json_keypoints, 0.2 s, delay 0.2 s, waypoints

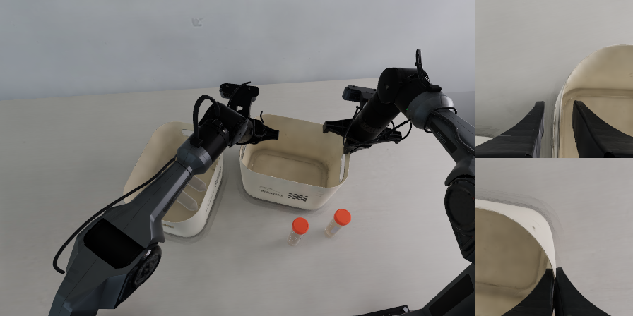R 383 -327 143, 10 6 -99, -30 -95 -9, 3. L 472 -103 141, 48 -30 -82, -41 -91 9, 25. Camera 46 -1 733, 51 -9 -85, -18 -98 0
{"right": {"points": [371.5, -334.4, 262.6, 386.9, -316.3, 144.4, 380.0, -338.5, 142.4]}, "left": {"points": [413.8, -66.8, 239.8, 462.6, -123.0, 143.0, 480.9, -82.3, 139.0]}}

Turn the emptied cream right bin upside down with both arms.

{"right": {"points": [370.7, -334.3, 262.6, 386.3, -318.1, 144.3, 380.5, -337.1, 142.6]}, "left": {"points": [413.9, -66.4, 239.3, 463.4, -118.7, 141.7, 478.1, -86.3, 138.3]}}
